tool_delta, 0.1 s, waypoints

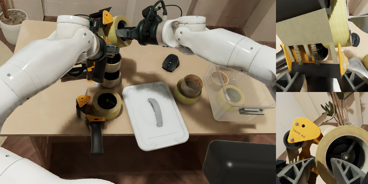R 36 567 641, -78 47 41, 61 42 68, 34. L -11 624 589, 31 75 58, 95 -25 -18, 41. Camera 853, 14 81 57, 99 -17 0

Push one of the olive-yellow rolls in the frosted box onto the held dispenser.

R506517488500500500541 L500500500502500500459
